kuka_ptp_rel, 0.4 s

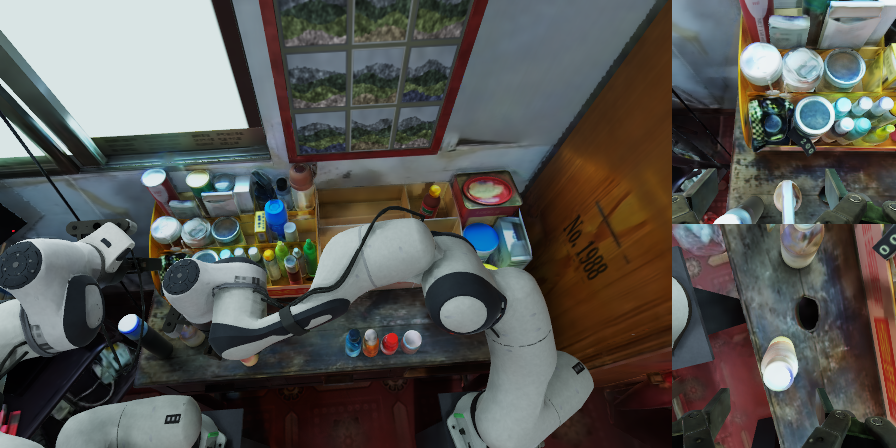R joints 28 39 57 -90 -35 110 14, 214 257 232, 2 1 -100, 97 -22 2, 74. L joints 5 -64 5 -163 1 124 7, 344 442 387, 45 -1 -89, 1 -100 1, 88. Camera -93 -8 1179, 55 -2 -83, -7 -100 -2

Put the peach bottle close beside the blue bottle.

R: PTP_REL {A1 0.46, A2 -0.41, A3 -0.73, A4 0.04, A5 0.74, A6 0.28, A7 -0.42}
R: GRIP(73.7)
